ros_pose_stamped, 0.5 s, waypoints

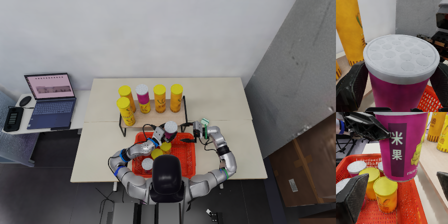R 290 -85 228, 6 98 -19, 100 -7 -1, 80. L 297 -24 269, 67 -73 -9, -74 -68 -1, 67. Camera -129 11 1174, 50 -2 -86, -3 -100 1
right_pose: {position: {x: 0.2897, y: -0.0847, z: 0.2280}, orientation: {x: -0.564, y: -0.524, z: -0.463, w: 0.439}}
right_gripper: {position: 0.0805}
left_pose: {position: {x: 0.2972, y: -0.0244, z: 0.2694}, orientation: {x: 0.675, y: -0.301, z: 0.619, w: 0.268}}
left_gripper: {position: 0.0667}

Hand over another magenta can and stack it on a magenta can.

right_pose: {position: {x: 0.2957, y: -0.0263, z: 0.2278}, orientation: {x: -0.557, y: -0.526, z: -0.472, w: 0.436}}
right_gripper: {position: 0.0811}
left_pose: {position: {x: 0.2980, y: -0.0240, z: 0.2691}, orientation: {x: 0.676, y: -0.298, z: 0.618, w: 0.269}}
left_gripper: {position: 0.0544}
